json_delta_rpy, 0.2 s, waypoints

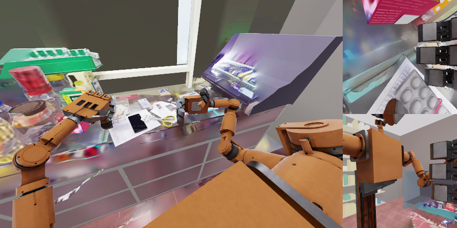R 428 -352 146, -90 40 20, -10 -62 78, 68, tips -130 -46 138, -169 -123 131, -148 -153 129, -123 -179 116. L 643 64 65, 7 15 -99, 98 17 9, 45, tips -131 58 130, -149 120 125, -114 137 127, -88 160 115. Base. Head -28 38. Camera 77 -25 472, 70 -38 -61, -48 -88 0

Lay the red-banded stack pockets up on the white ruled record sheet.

{"right": {"position": {"x": -0.1, "y": 0.2, "z": 0.2}, "rotation": {"roll": 0.2, "pitch": -0.2, "yaw": 0.3}, "thumb": {"thumb_x": 0.2, "thumb_y": -0.1, "thumb_z": 0.0}, "index": {"index_x": -0.8, "index_y": -0.6, "index_z": -0.2}, "middle": {"middle_x": -0.5, "middle_y": -0.4, "middle_z": -0.1}, "ring": {"ring_x": 0.6, "ring_y": 0.5, "ring_z": 0.1}}, "left": {"position": {"x": 6.6, "y": 4.5, "z": -38.2}, "rotation": {"roll": -0.3, "pitch": 2.6, "yaw": 2.8}, "grip": 0.36, "thumb": {"thumb_x": -0.3, "thumb_y": 0.0, "thumb_z": -0.1}, "index": {"index_x": -1.0, "index_y": 1.0, "index_z": 0.6}, "middle": {"middle_x": -0.1, "middle_y": 0.1, "middle_z": 0.0}, "ring": {"ring_x": 0.6, "ring_y": -0.6, "ring_z": 0.0}}, "head": {"pan": 0.5, "tilt": -0.1}}
